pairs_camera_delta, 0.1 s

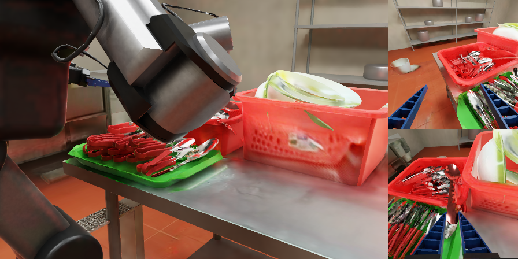R 56 -73 911, 17 33 93, 95 21 -25, 23. L -290 -154 1154, 85 13 51, 48 22 -85, 101. Camera 352, 0 -97 -26

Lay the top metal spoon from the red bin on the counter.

R: position x=-1 y=-2 z=-15 rotation rx=+1.5 ry=-1.6 rz=-1.9 grip=-23
